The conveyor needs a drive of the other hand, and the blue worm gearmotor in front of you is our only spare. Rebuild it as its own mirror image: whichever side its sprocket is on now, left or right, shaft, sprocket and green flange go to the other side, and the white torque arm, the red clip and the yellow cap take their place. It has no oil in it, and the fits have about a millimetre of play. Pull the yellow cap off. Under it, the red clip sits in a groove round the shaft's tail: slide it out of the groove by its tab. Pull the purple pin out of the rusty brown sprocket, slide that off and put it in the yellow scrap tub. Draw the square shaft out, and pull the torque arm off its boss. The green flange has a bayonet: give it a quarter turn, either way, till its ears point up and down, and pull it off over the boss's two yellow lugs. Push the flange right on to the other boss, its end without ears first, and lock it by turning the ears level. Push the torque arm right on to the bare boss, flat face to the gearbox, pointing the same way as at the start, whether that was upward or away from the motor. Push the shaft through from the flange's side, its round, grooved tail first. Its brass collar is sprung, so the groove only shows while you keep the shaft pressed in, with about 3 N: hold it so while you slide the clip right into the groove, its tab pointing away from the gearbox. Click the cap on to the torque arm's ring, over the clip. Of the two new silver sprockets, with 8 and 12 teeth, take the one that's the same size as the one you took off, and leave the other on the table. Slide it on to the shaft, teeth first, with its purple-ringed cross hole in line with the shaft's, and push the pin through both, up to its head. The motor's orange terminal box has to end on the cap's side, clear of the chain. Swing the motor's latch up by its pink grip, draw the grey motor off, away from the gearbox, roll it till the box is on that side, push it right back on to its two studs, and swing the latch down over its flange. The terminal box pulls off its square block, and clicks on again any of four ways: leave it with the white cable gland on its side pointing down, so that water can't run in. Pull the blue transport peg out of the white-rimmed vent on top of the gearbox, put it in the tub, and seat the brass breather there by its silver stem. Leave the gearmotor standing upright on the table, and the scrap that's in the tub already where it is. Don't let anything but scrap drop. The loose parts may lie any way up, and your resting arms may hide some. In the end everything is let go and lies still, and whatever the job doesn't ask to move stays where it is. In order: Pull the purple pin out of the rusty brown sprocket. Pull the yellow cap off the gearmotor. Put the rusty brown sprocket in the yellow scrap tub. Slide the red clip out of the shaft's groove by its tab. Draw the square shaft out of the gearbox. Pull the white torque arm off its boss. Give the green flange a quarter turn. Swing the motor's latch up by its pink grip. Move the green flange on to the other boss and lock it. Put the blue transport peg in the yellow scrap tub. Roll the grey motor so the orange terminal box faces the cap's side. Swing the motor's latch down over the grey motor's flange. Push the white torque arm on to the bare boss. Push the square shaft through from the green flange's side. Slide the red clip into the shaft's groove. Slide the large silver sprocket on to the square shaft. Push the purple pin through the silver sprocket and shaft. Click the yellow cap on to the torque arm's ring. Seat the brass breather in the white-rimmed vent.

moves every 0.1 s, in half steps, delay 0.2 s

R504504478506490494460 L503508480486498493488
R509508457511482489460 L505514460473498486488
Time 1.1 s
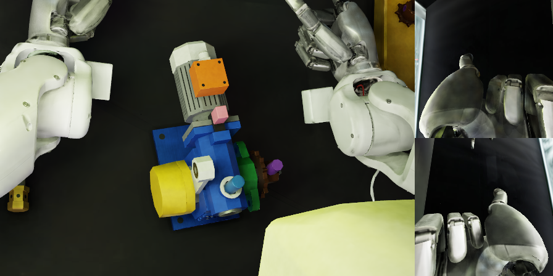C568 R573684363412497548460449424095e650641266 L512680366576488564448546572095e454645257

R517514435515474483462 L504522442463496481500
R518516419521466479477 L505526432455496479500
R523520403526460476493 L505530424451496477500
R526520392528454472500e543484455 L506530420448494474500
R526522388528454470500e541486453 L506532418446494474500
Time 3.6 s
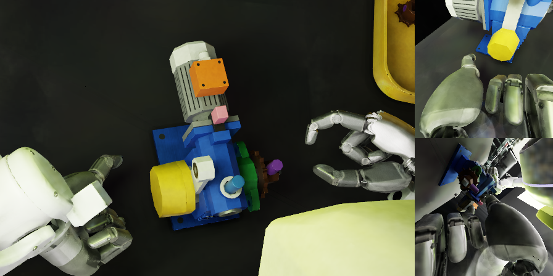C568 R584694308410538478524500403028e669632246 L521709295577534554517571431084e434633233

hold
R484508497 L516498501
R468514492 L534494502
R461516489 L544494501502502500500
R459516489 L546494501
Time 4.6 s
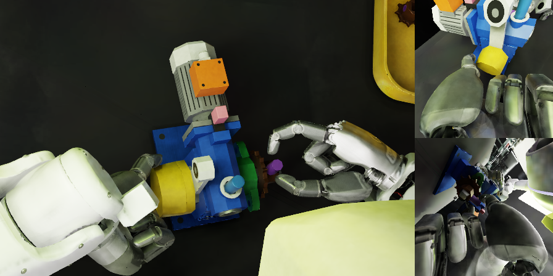C568 R571699305410538478524500403028e666637250 L534707295577534554516571432084e438639239

hold
hold
hold
R500500500500502498471 L500500500500500504460
R500500502498502498471 L500500500500500506460
R500500502500506500492 L500500498498500502460
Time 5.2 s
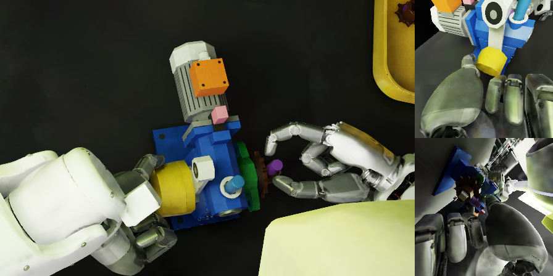C568 R571700304410538478524500403028e666639249 L534707295577534554516571432084e438638241

R500500500500510500492 L500500498496498500460
R502500500500506502492 L500500498498498500460e499484512
L500498500500500498490e497480512
R500486500 L484496497
R500472500e511494483 L468498492
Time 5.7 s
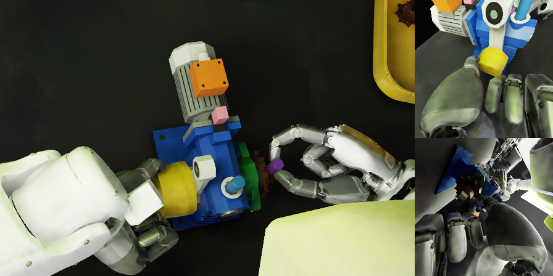C568 R571700305409538482520500402011e666638248 L534707296576535554516571431062e438636242

R500466502e513490481 L461500491
R500464500 L458500493
R500464500 L460500493
R502466500 L462500493
R502482500 L480498497
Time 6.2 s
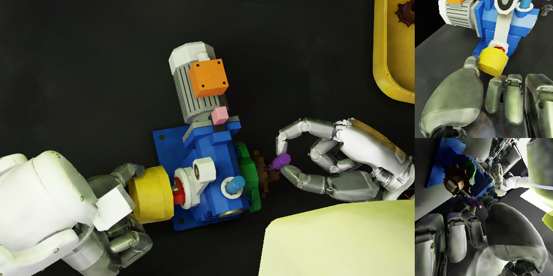C568 R571692304409538482520500402011e669636245 L525707293577535554516571431062e434631237

L496498500e498486504
Le499490508
L500498504
hold
hold
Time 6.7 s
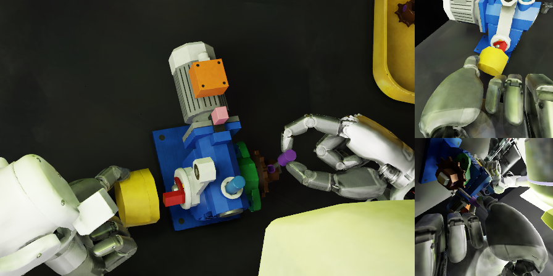C568 R571688305409538482520500402011e670634244 L522707292577535554516571431062e433628235

hold
hold
hold
R506504502503500486492 L491494509506508504490
R514508507506498474492 L485490521514514507490
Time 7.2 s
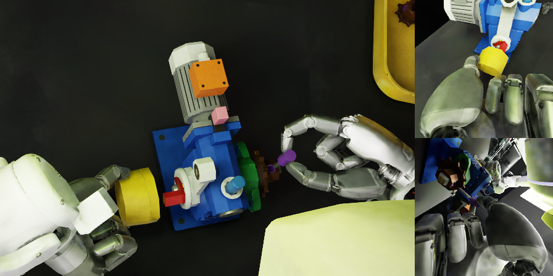C568 R571688304409538482520500402011e670633244 L522707292577535554516571431062e433628235

R523512512511496459492 L476486534521522509490
R527518512516494445492 L469480544527532514490
R533522518518494439492 L468480560533538516490
R539528523518494437492 L469482570539542519490
R540532525518494437492 L477486575541544519490e515470547
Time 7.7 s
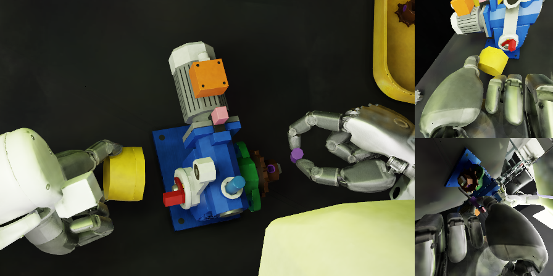C568 R577693307430570485523502403011e672628243 L516703302584533543495583445062e433625237

R540536527518494437492 L485492575539546519490e522462560
R538540529520494437492 L492494580541546519490
R538546529520496437492 L499500578541546519490
R540550527518496437492 L507504577539544519490
R540552525518496437492 L513506575539544519490e547478567
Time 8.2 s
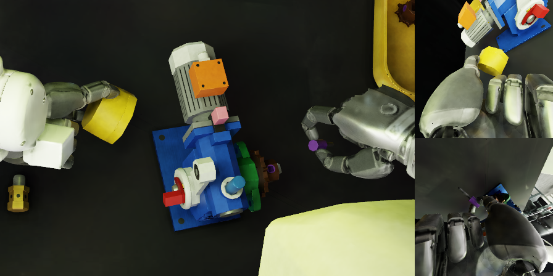C568 R588703314485599498530503405011e670626248 L511700323591538518464593490062e439619250

R533548520518496449492 L519508573541546519490e555478568
R525542514515496457492 L525506574541546519490
R518538507508498474492 L534512564539546517490
R506536504503498490492 L540516559541546517490
R504536502 L546516553541544519490
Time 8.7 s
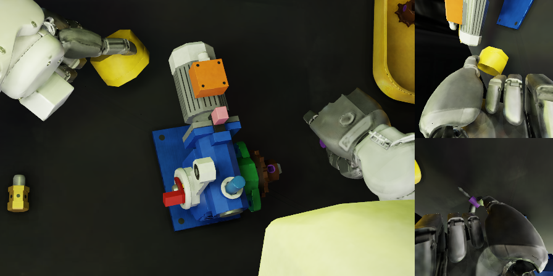C568 R598716320532594513533502406011e663631258 L515701342587550498455581537062e450617265

R498536500e492532495 L551514550539544519490
R498520500e497528490 L557514544539546519490
R500506498 L562516536541546517490
L568514529541546517490
L573514523541544519490
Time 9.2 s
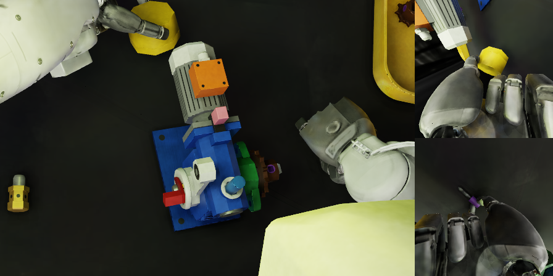C568 R599724320536592515534502406011e660637258 L530705357571569485472546584062e469621277

L577512513541542517490
Re501512490 L582510506539542517490
Re503514488 L568508503533536514490
L556508500527530512490
L536520498516518507490
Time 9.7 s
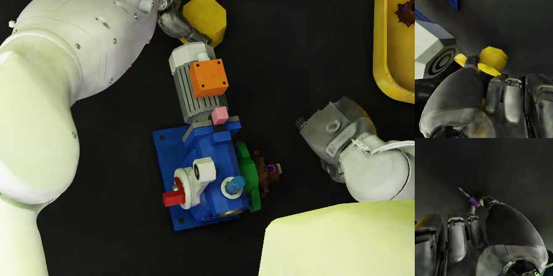C568 R599724320536592515534502406011e660638258 L550708361552584490506508599062e487627282

L522530500508508503490
L508534501
L504532498
L500518498
Re501510492 L500506500
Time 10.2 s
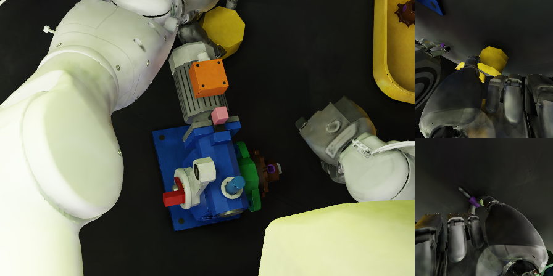C568 R599724320536592515534502406011e660639257 L556715361548588493518498598062e495633281

Re501510492
hold
hold
hold
hold
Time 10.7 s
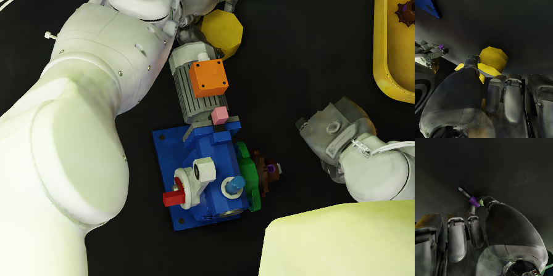C568 R599724320536592515534502406011e661639256 L556717361548588493518498598062e497635280

hold
hold
hold
R500500500500500500540 L500500500500500500524
R500500500500500500540 L500500500500500500524
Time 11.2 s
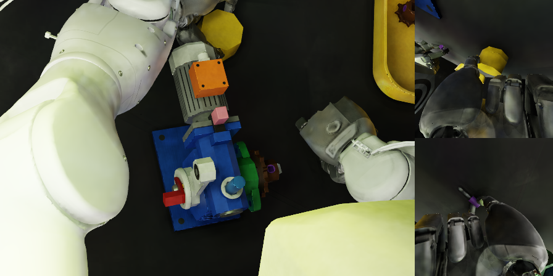C568 R599724320536592515534502406011e661640256 L556717361547588493518498598062e497635280

R500500500500500500524 L500500500500500500518
hold
hold
hold
hold
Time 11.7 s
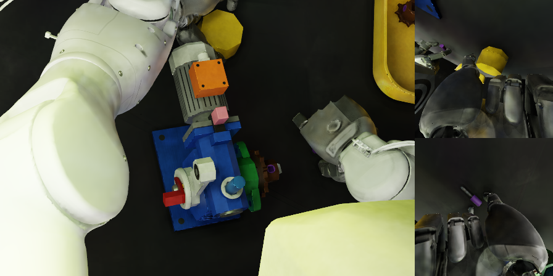C568 R599724321536592515534502406044e661640256 L556717361547588493518498598080e496634281

R485490491 L492482501
R471476486 L482466501
R467466488494508506500 L467454510500498498500
R467464486489514511500 L459450511498496494500
R477472486476526522500 L441448514491490483500
R489482487464538532500e501520484 L427448515486484473500
R495484492462542533500e501522482 L420450500481478463500
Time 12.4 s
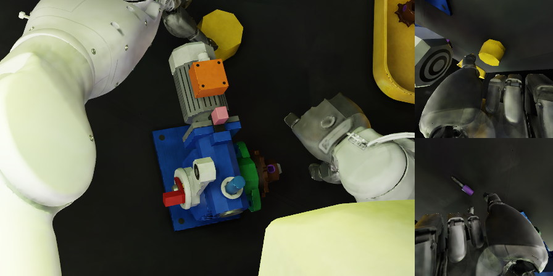C568 R592717316530595504526496403045e660640257 L549706362551585492516499599080e487626281

R493486487462542533500 L419450484475474456500
R493486489462542533500 L431460459473470454500
R495488490462542533500 L446468436473470454500
R493490489462542531500 L464482415471470456500
R495490492462542531500e511458515 L479492398469468456500e405516421
